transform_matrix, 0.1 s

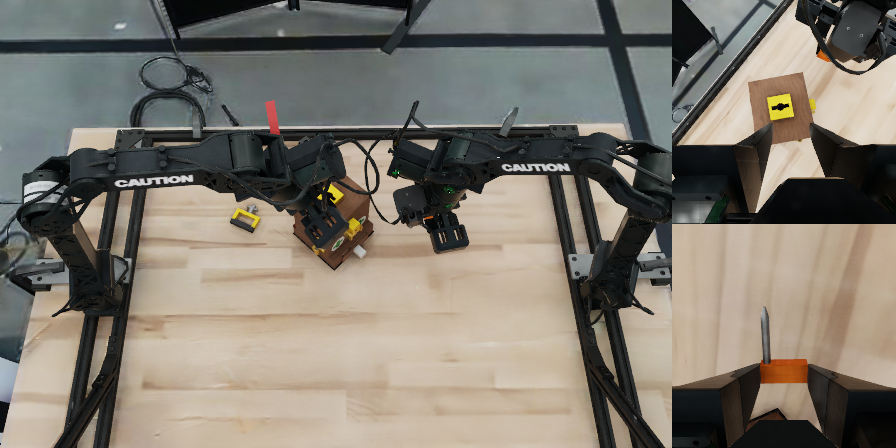R 147 -152 73, 11 7 -99, -97 -20 -12, 36. L 114 58 194, 28 -35 -90, -81 -59 -2, 42. Camera -309 19 1022, 42 1 -91, -1 -100 -1
right matrix: 0.205 -0.973 0.109 0.147 -0.977 -0.198 0.072 -0.152 -0.049 -0.121 -0.991 0.073; gripper: 0.036
left matrix: 0.522 -0.807 0.277 0.114 -0.728 -0.591 -0.348 0.058 0.445 -0.019 -0.896 0.194; gripper: 0.042

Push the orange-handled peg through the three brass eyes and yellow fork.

right matrix: 0.235 -0.961 0.145 0.136 -0.971 -0.225 0.086 -0.142 -0.050 -0.161 -0.986 0.077; gripper: 0.000
left matrix: 0.482 -0.826 0.292 0.109 -0.733 -0.562 -0.382 0.059 0.480 -0.030 -0.877 0.194
